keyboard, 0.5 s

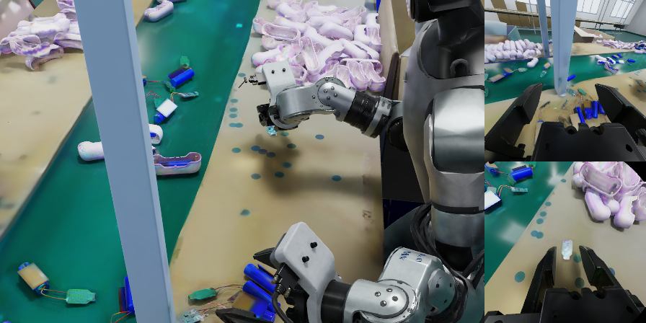R 60 686 1037, -17 65 74, 97 -1 24, 35. L 3 554 503, -83 27 50, 49 -9 87, 82. Camera 721, 0 60 80, 100 0 0

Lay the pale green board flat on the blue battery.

R> a4 f3 w1 e4
